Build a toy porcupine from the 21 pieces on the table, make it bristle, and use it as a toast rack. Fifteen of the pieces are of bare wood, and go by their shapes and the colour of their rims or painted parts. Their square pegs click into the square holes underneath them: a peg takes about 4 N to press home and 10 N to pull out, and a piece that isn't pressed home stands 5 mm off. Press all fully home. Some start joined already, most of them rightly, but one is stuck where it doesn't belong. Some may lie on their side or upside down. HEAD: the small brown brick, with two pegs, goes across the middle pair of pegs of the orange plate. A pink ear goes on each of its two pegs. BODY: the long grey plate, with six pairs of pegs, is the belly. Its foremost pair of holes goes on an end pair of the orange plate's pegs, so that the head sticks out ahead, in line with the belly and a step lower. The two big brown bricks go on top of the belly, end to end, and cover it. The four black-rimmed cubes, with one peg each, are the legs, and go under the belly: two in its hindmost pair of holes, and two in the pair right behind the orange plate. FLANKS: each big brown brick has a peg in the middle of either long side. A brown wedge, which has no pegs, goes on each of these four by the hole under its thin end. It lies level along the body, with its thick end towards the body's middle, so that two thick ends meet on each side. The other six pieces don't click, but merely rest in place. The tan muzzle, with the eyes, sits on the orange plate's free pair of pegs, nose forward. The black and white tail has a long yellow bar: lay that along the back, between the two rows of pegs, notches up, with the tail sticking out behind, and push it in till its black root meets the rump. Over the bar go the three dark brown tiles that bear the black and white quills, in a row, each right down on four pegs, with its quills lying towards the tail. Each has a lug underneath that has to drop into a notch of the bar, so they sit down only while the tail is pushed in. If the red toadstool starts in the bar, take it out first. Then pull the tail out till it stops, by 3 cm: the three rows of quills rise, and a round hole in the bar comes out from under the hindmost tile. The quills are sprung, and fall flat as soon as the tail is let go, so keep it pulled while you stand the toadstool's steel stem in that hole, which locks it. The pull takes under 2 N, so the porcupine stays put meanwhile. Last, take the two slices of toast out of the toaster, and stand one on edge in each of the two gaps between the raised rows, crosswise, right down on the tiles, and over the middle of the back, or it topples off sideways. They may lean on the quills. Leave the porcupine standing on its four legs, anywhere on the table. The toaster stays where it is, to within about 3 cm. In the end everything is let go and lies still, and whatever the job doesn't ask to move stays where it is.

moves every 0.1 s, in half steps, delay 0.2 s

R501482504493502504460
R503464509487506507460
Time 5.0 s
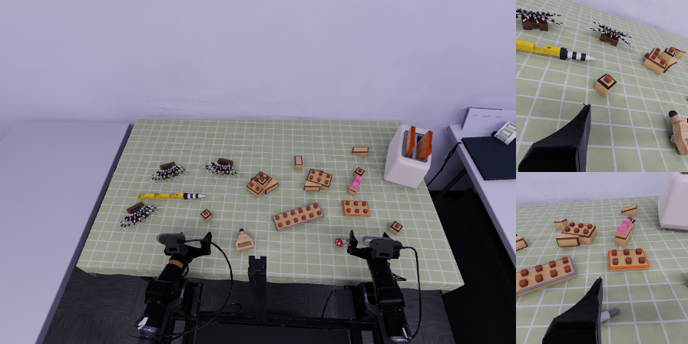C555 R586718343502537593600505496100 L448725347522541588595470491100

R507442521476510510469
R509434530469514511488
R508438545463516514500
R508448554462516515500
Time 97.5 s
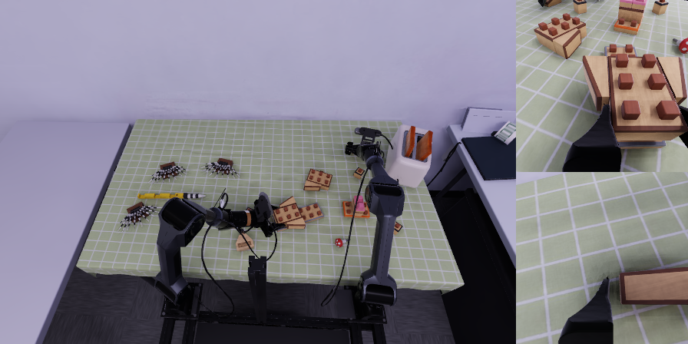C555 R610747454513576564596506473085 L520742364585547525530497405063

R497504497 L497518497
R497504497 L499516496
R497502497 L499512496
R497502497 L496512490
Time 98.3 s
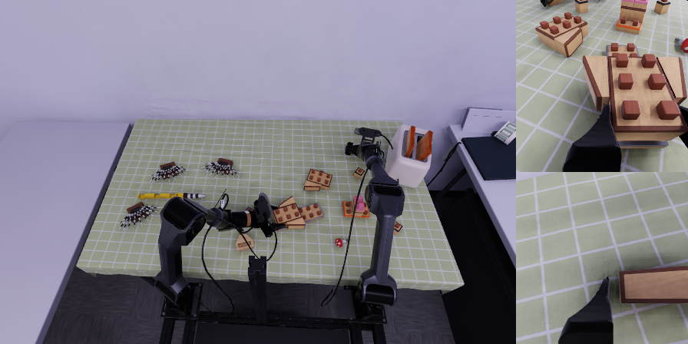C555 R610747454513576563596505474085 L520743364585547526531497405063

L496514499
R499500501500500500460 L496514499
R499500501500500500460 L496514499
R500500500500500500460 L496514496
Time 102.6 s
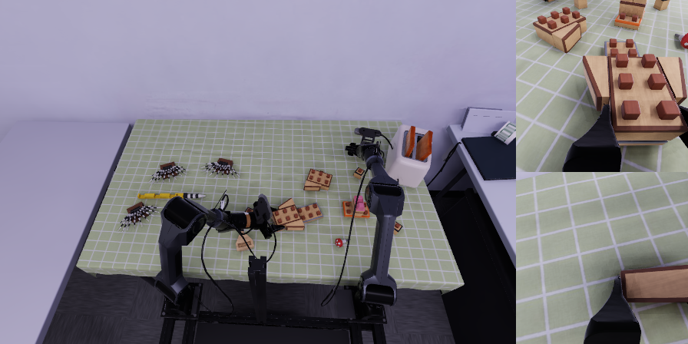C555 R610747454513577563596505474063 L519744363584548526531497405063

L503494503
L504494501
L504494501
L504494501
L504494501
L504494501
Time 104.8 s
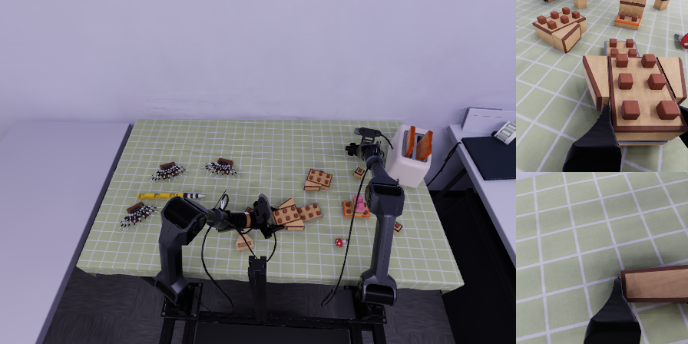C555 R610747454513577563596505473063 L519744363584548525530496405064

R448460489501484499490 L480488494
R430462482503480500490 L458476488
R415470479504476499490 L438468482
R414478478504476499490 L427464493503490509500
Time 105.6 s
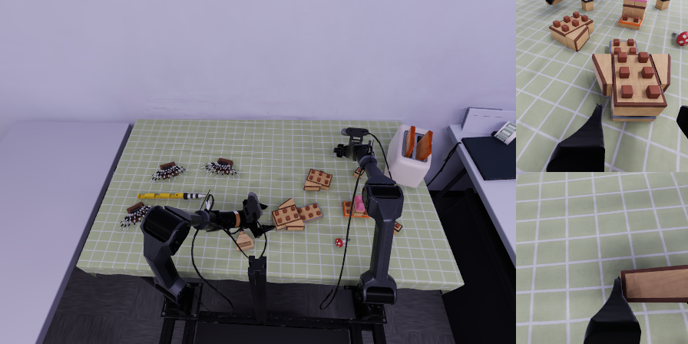C555 R592741448502578563599505490063 L509737363580551531535502406076

R418484476506478500490 L451486547518464527500
R418486476504478499490 L468492531512476519500
R420488478504478499490 L483492517507488510500
R418488476504478499490 L493490507
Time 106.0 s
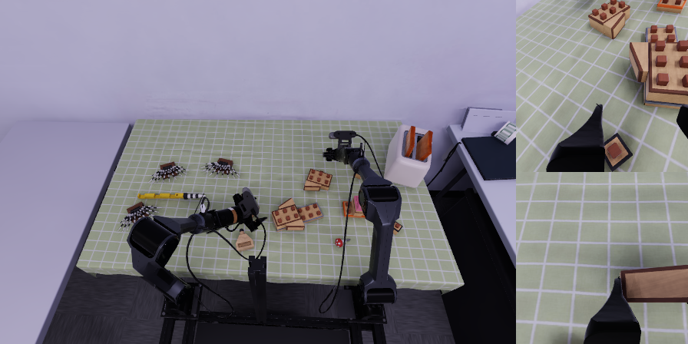C555 R579740444494577563600506502063 L500736371565558549550517415076

R420490475506478500490 L500488503
R420490475506478500490 L501488501
R420490475506478500490 L500490503
R420490475506478500490 L500492503
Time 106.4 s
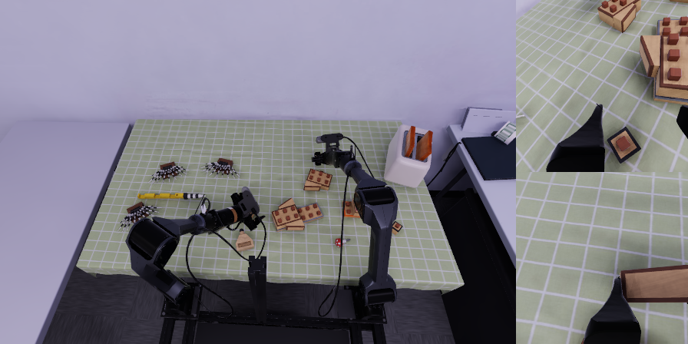C555 R565739439487577562599506514063 L499736372561560552552519417076

R420492475506478500490 L500494503
R420494475504478499490 L500496503
R420494475504480499490
R420494475504480499490
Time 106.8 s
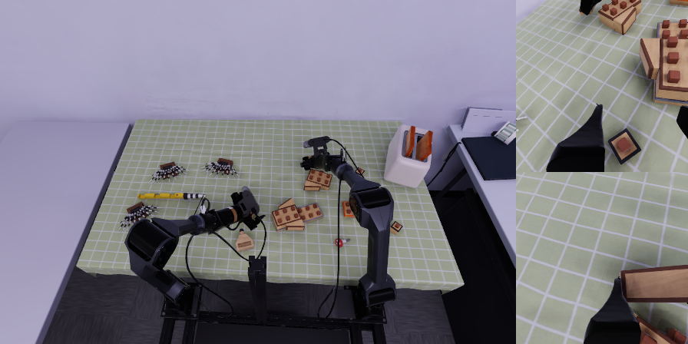C555 R551739435478577560596506527063 L499735372561559552552520417076

R421496473506480500490
R421498473506478500490
R421500473504478501490
R421500473503478500490
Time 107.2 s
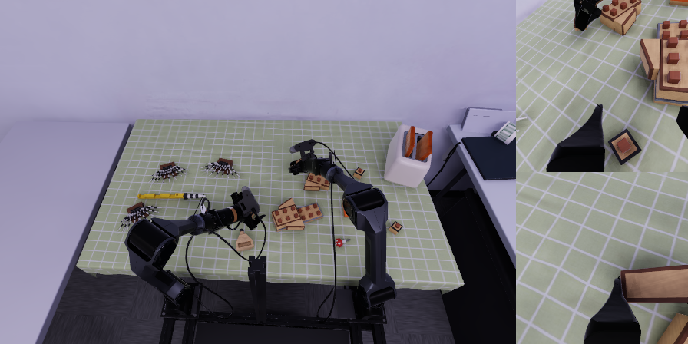C555 R537740430472577557592506538063 L499735372561559553552520417076

R423504475503478500490
R448504484503486500490
R454506487503488500490
R455506488503488500490
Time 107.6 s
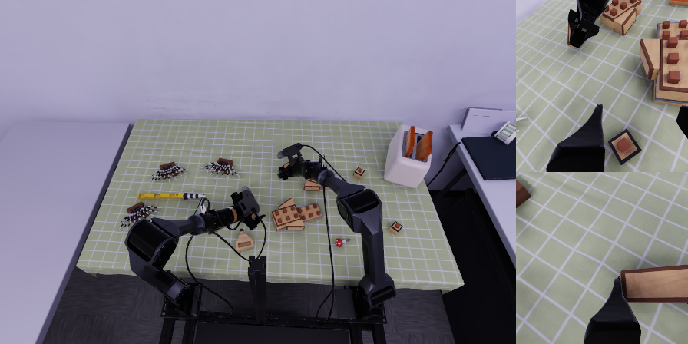C555 R524740425464577554587506550063 L499735372561559553552520417076

R455504491504488499490
R470502495506492500490
R473502495504492501490
R476504498504492501490
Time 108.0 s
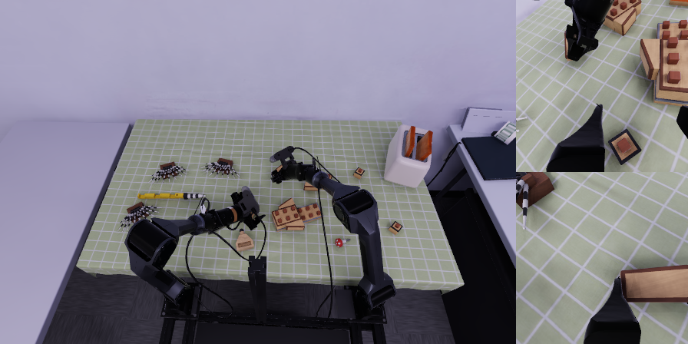C555 R516742423461577551583506555063 L499735372561559553552520417076

R479506498503494500490
R480504500504496499490
R482502501504496499490
R482500501506496500490
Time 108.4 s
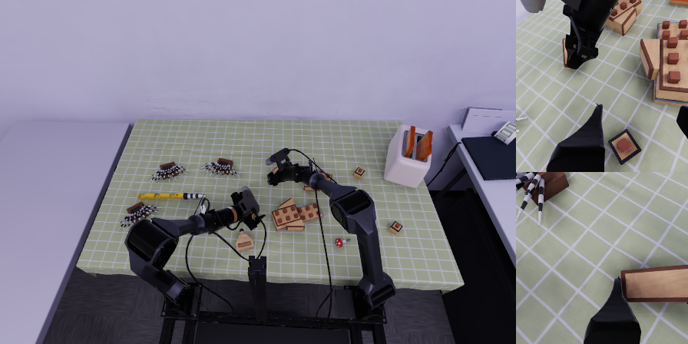C555 R512743421458577549581506559063 L499735372561559553552520417076

R484502501506496500490
R486502503506496500490
R491500503
R496498504
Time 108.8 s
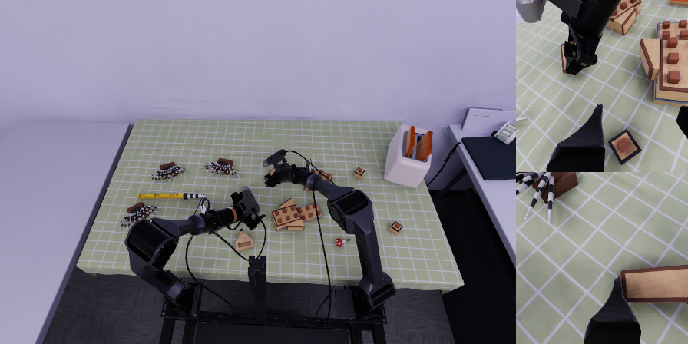C555 R509744420457576548579506561063 L499735372561559553552520417076

R498496507
R501496507
R501496507
R501496507
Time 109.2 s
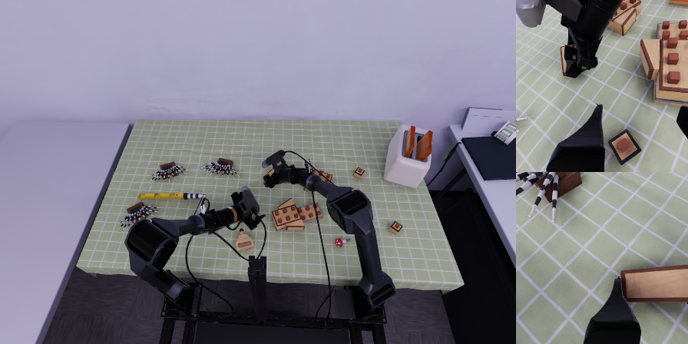C555 R509744420457576548579506562063 L499735372562559553552520417076

R500498506
hold
hold
hold
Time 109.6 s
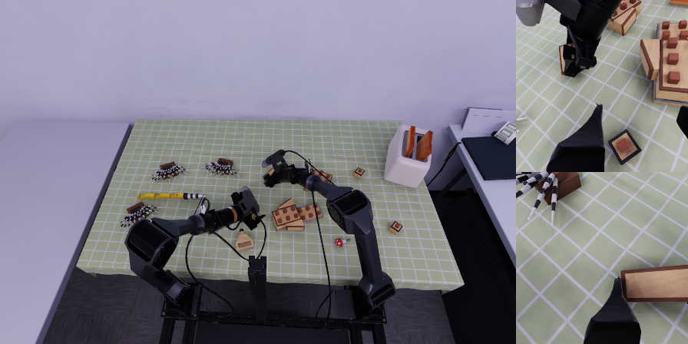C555 R509744420457575549579505562063 L499735372562559553552520417076

hold
R499504501
R500506503
R499508504499500501490
R499508504
R499510501496500501490
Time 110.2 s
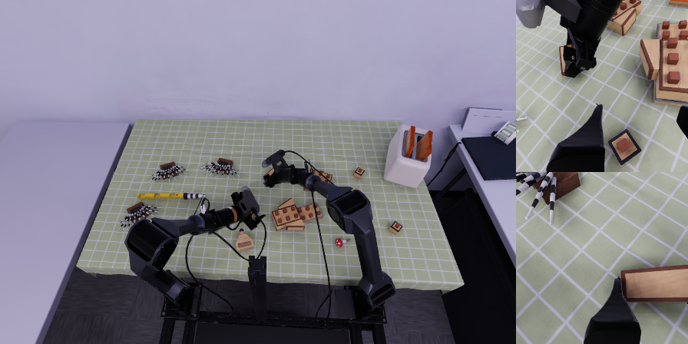C555 R509745421457575549579505562063 L499735372562559553552520417076

R500512500
R500512497
R501514496
R501510496
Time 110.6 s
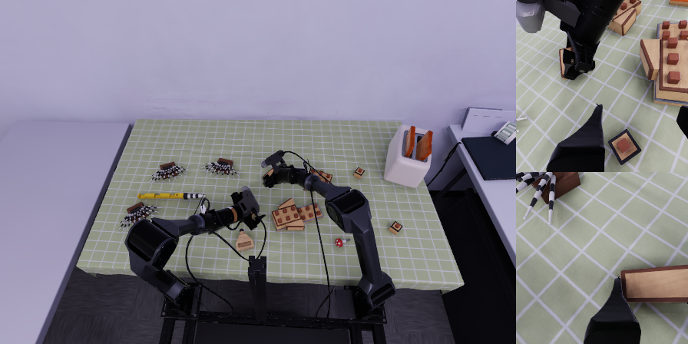C555 R508746421456575549579506562063 L499735372562559553552520417076

R501506496
R503504497
R503504497
R503504497
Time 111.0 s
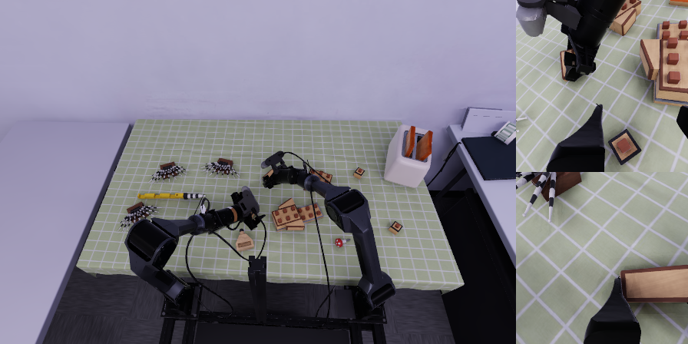C555 R508747421456576548578506562063 L499735372562559553552520417076

R503504497
R503504497
R503504497
R503504497
R503504497
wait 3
R500500500499500499515
R500500500499500499515
R500500500499500499512
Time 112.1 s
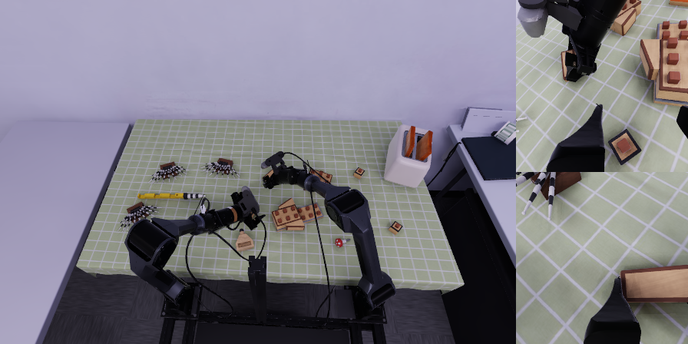C555 R508747421456576548578506562063 L499735372562559553552520417076

hold
hold
hold
R504490496
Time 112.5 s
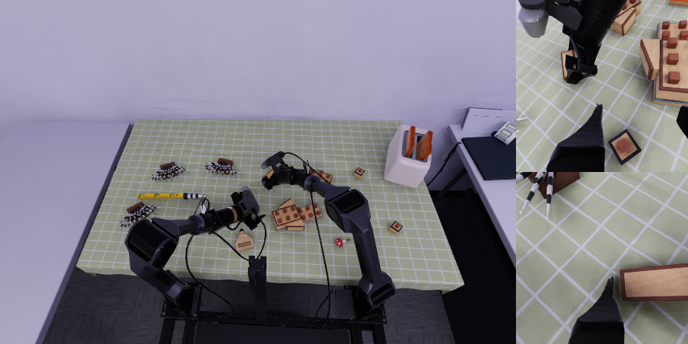C555 R508748420457576548579506561076 L499735372562559553552520417076

R509480492501500501500
R519462476 L497500520501496504477
R530444465 L494500542503492511477
R544438465499496499510 L488504565501486518488
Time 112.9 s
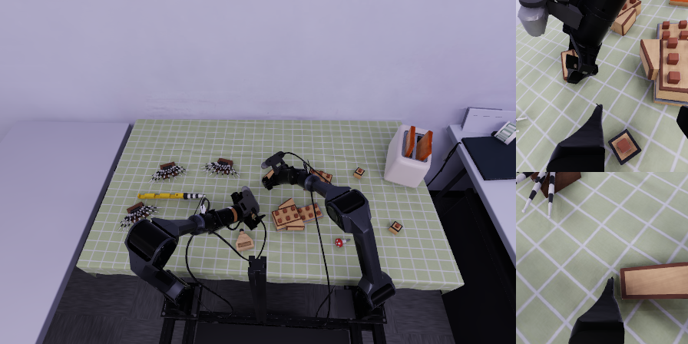C555 R509746420457577547578506562076 L499735373562558553552520417071

R557440470496490496510 L479514576497480523500
R570450477494486491505 L473518582493478524500
R575460477493484490500 L473518582490476524500
R578468480493480490500 L475518583484474524500
